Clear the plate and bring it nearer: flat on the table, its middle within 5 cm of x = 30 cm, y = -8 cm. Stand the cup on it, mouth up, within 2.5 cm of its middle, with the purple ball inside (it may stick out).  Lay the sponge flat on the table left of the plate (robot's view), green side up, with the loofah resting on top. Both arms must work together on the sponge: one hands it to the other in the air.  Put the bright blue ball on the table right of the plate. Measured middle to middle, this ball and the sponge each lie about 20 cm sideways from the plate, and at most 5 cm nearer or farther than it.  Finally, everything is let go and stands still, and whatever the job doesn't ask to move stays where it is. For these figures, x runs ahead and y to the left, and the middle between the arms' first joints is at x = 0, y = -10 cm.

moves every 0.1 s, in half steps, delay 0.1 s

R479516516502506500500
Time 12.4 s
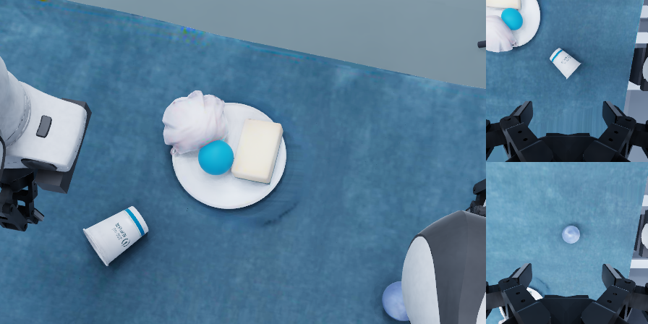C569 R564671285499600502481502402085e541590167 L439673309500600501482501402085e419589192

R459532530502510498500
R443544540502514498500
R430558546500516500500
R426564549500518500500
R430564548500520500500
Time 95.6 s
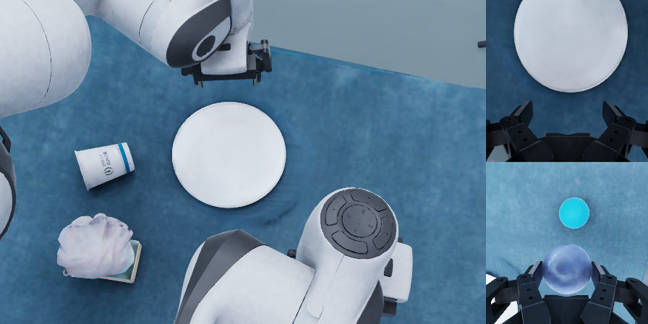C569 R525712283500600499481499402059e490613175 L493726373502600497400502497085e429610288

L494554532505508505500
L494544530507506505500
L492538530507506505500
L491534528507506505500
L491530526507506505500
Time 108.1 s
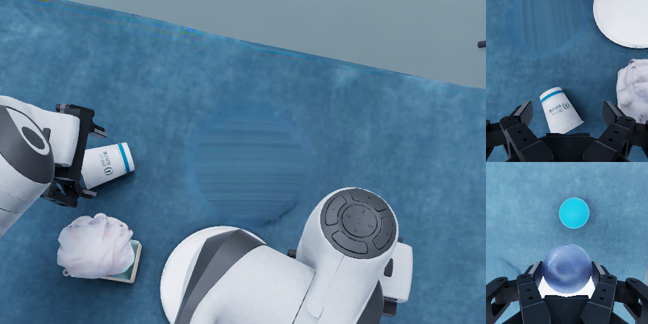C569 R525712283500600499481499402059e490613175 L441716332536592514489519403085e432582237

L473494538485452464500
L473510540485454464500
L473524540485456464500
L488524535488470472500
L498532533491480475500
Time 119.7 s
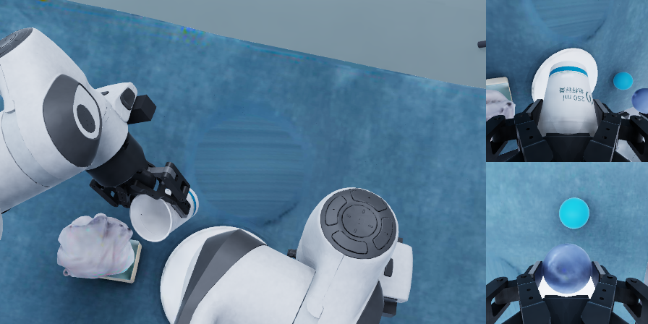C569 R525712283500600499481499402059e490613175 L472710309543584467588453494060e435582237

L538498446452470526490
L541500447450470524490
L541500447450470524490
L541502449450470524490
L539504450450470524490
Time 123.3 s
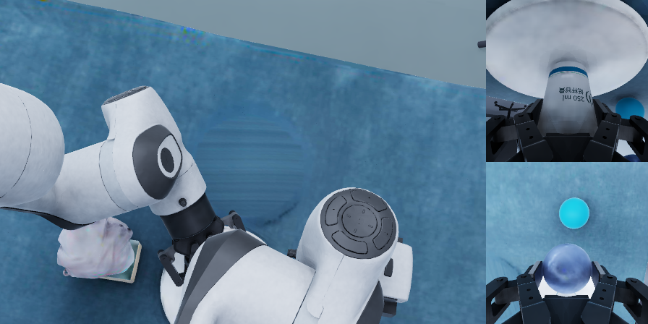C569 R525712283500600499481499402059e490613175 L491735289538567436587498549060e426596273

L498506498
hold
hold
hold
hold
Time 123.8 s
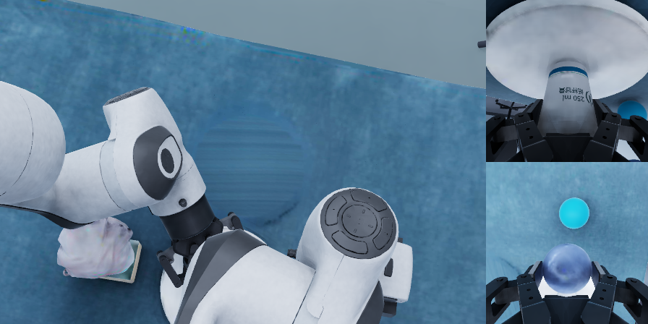C569 R525712283500600499481499402059e490613175 L491736288537567435587500549060e426597274

hold
hold
L498500498500500500525
L498500498500500500525
L498500498500500500525
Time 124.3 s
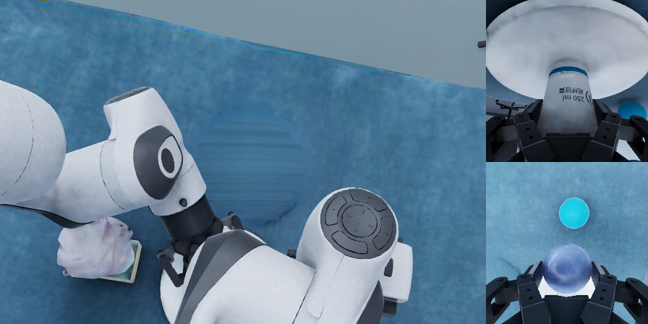C569 R525712283500600499481499402059e490613175 L491736289537567435587500549063e426597274

L498500498500500500519
L496494503500500500510
L493490507
L483470528
L474450544
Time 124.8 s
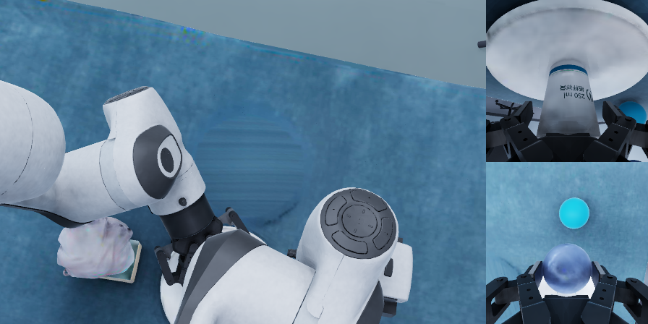C569 R525712283500600499481499402059e490613175 L490736289537567435587500550085e426597274

R473488505e496514489 L466434556
R447474510e496516480 L461424559
R437468512 L463432548
R417472512 L463430538506504501500
R407480512 L461428530513508502500
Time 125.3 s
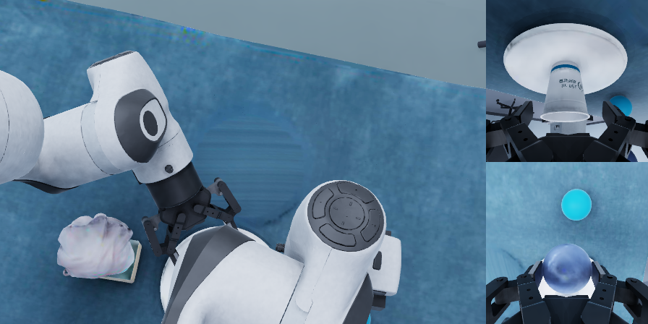C569 R520710285499600500483500401059e490613174 L486728299537567436587499550084e424594271

R402488509 L460422524516510501500
R398492510 L454432523522516500500
R396494510 L446444525528520499500
R398494512 L443458523531522500500
R409518512 L439470522533524500500
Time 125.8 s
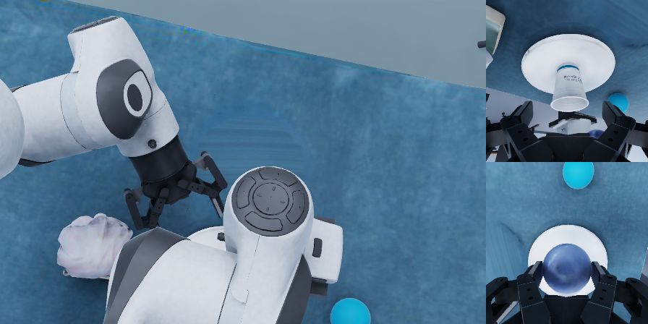C569 R503709288500600500484500401059e489614173 L480718307532575442590495544084e426589262

R418542510 L433478521535526499500
R439550510500506500490e482510522 L438484518533524500500
R463536511502506498490e487504519 L431486524537526503500
R482516512502506500490 L425484531542528504500
R488500511502506502490 L417480537546532505500
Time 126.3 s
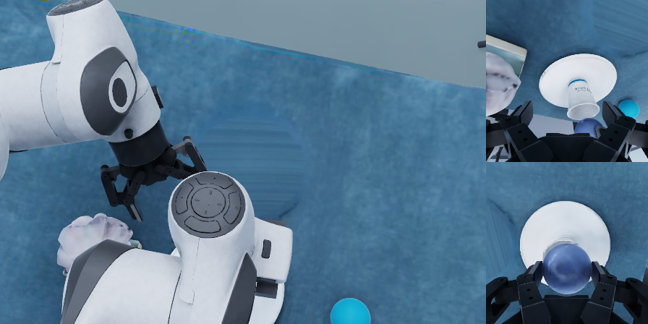C569 R492716289501600499484499401059e487617175 L470715314524585453595489530084e428586254

R487494509503506504490 L412474538548536507500
R487494509500506502490 L410468538549538509500
R487494507500506502490 L409464536547538511500
R489494506500506502490 L413464533543536514500
R489494506500506502490 L421468526539532513500
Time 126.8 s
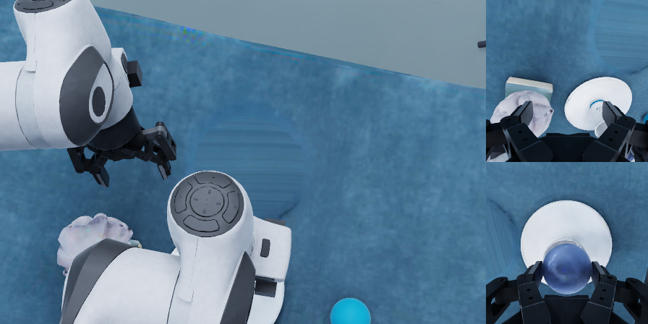C569 R492716289501600499484499401059e486616175 L457710325514596474599488507084e431583243

R489496504500506502490 L430472520533528512500
R489496504502506502490 L448482506524522508500
R489494504 L454486503518518509500
R489494504 L460490502516516509500
R489494504 L460490502516516509500
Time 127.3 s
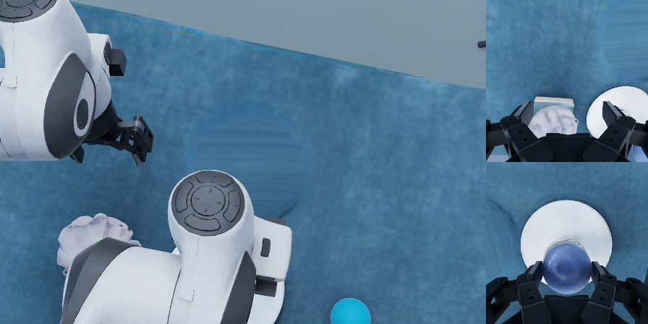C569 R492716289501600499484499401059e486616176 L449706330506599489599493493084e434582235

R489494504 L464492501514514508500
R489494504 L463492499513514506500
R491496504 L465492499511512506500
R492496502 L465492499511512506500
R496498499 L465492499511512506500
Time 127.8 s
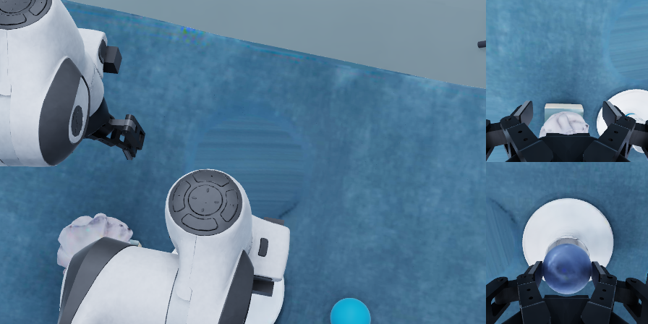C569 R491715290500600500482500402059e486616176 L446704333503600495599496486084e434582233

L471494496509510506500
L474496493507508505500
L480498490505506505500
L481500487505506503500
L481500487505504503500
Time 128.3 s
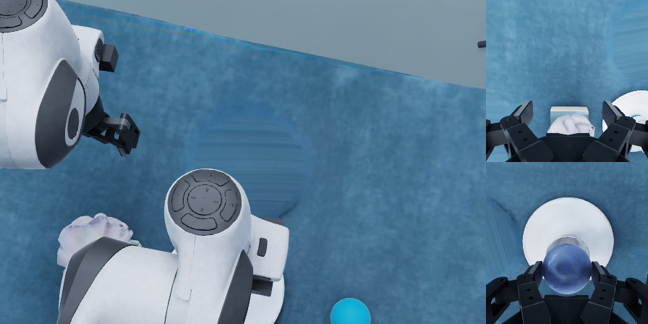C569 R490715290500600500481500402059e487616176 L444703334502600498599498484084e435582232

L481500487505504503500
L481500487503504504500
L484500489503504504500
L484500489
L484500489
L484500489
L484500489
L484500489
L488500492
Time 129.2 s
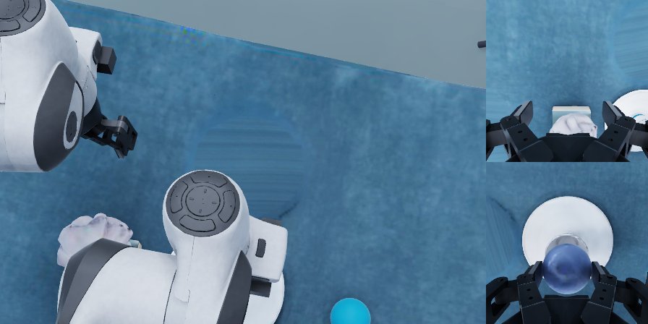C569 R490715290500600500481500402059e487616176 L443703333501600499598499483084e435582231

L495500495
hold
hold
L504500499
hold
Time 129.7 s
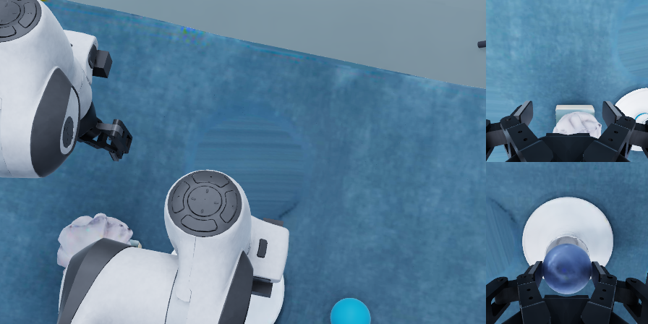C569 R490715290500600500481500402059e487616176 L442703332500600499598500482084e436582230

hold
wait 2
R500516502
R499528504
R499530504
R499536504
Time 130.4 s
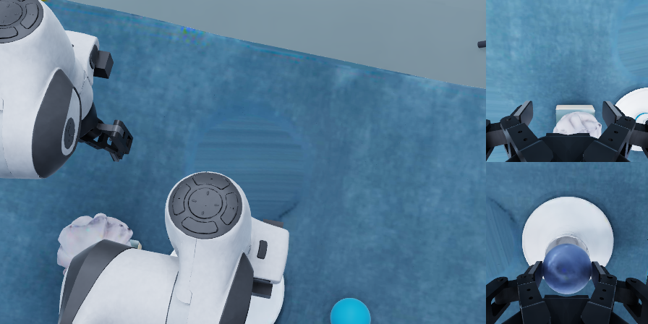C569 R490716290500600501481501402059e487616176 L442703332499600500598501482084e436582229

R501538506
R502538508
R502530508
R502526508
R502526508
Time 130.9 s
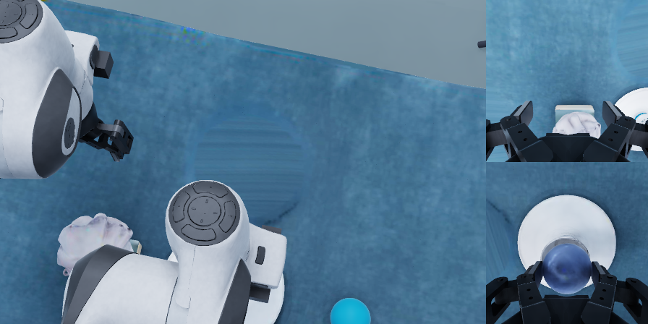C569 R490721289500600501480501402059e486616177 L442703332500600500598500482084e436582229

R502528508
R501530506
R501528506
R502522508
R502516508
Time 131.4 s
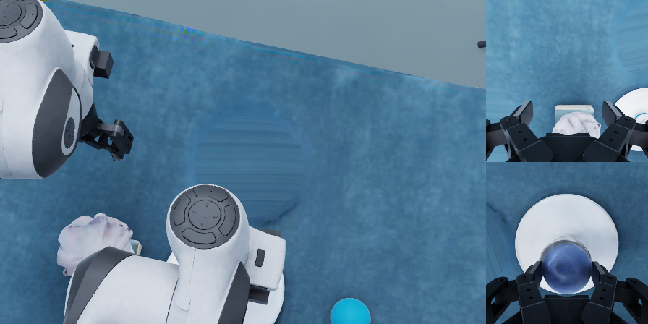C569 R490724289500600501479501402059e485617178 L442703332500600500598500482084e436582229

R502514508
R502512508
R502512508
R502512508
R502512508
R499512506
R499510506
R497506507
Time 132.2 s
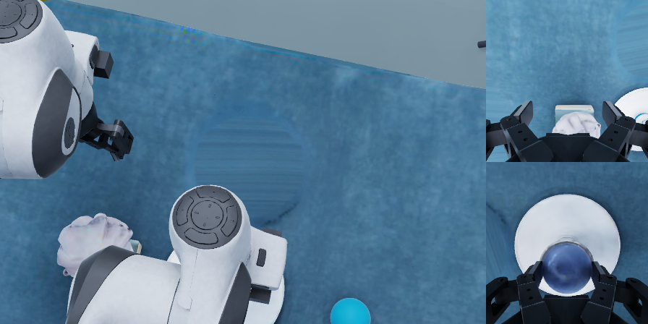C569 R491725290500600500480500402059e484617179 L442703332500600500598500482084e436582229

R495502505
R495500505
R495500505
R495500505
R495500505
R495500505
R495502505
R494502503
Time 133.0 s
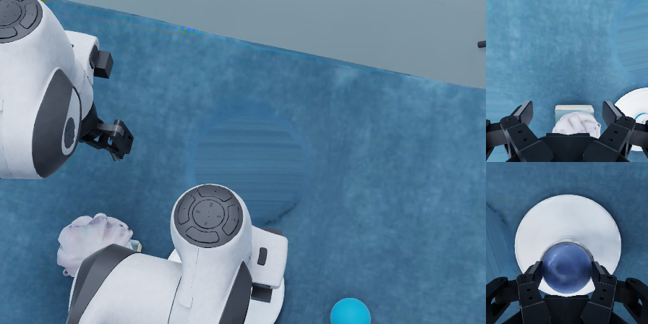C569 R491725290500600500481500402059e484617179 L442703332500600500598500482084e436582229

hold
hold
hold
hold
R500500500498500500527
R502500500498500500527
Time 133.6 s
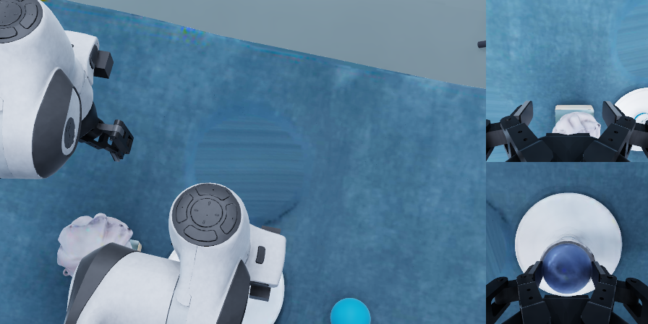C569 R490726290500600500481500402059e484617180 L442703332500600500598500482084e436582229

R502500500498500500527
R502500500498500500521
R502496498498500500512
R500494498
R501470496
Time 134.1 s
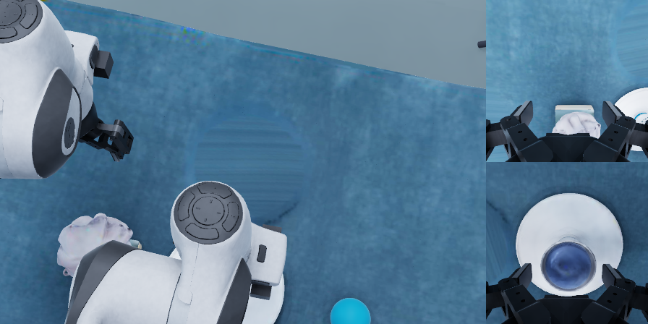C569 R490726291500600500481500402085e484617180 L442703332500600500598500482084e436582229

R501446496
R520422498
R538408495
R568408495
R591414495
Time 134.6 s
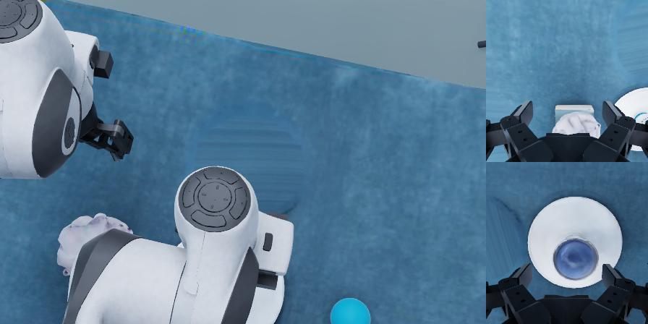C569 R492716294499600502482502402085e486615179 L442703332500600500598500482084e436582229

R608420491495500497500
R614424490493500497500
R614424490493500497500e521474504
R615424492493500497500e521472512
R581446488494500499500
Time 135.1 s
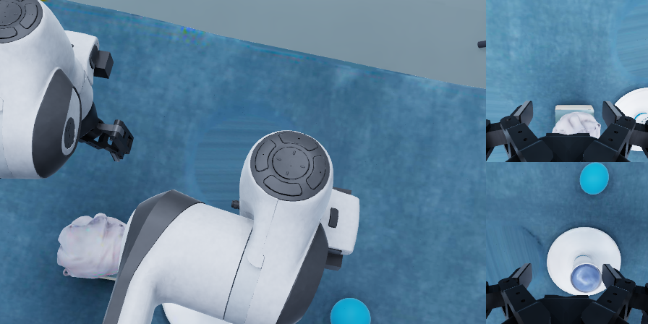C569 R511701297500600503481503402085e489611180 L442703332500600500598500482084e436582229

R546470483492498500500
R518490478492498500500
R505498475491498498500
R503498475491498498500
R506498476491498498500
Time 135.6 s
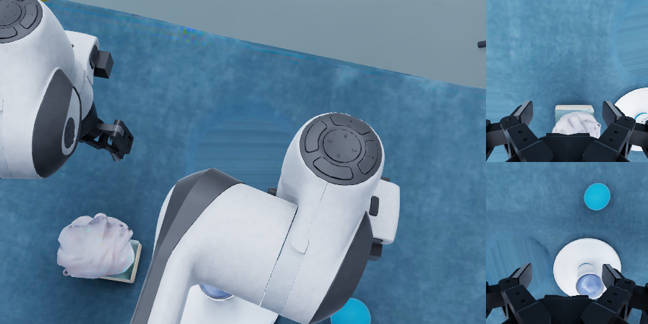C569 R518696298499600503481503402085e490609182 L442703332500600500598500482084e436582229

R506496476491498498500
R506496476493500497500
R504496477493500497500
R504496477493500497500
R504496477493500497500
R504496477493500497500
R504496477493500497500
R504496481493500497500
R504494487
R502496491
R501496496
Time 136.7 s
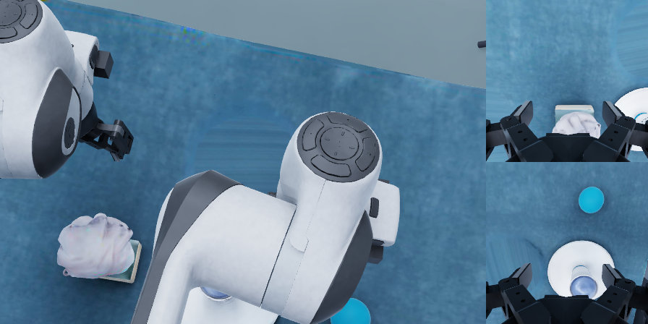C569 R519696296500600500483500402085e491609181 L442703332500600500598500482084e436582229

R501496496
R501496496
R502496498
R502496498
R500498498
R500498498
R500498498
R500498498
R500498498
R500498498
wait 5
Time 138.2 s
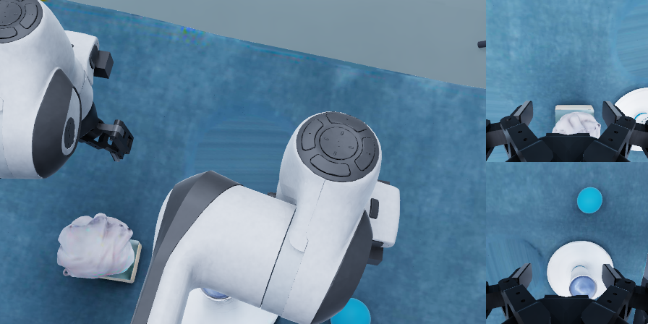C569 R519696295500600499482499402085e491609181 L442703332500600500598500482084e436582229

hold
hold
hold
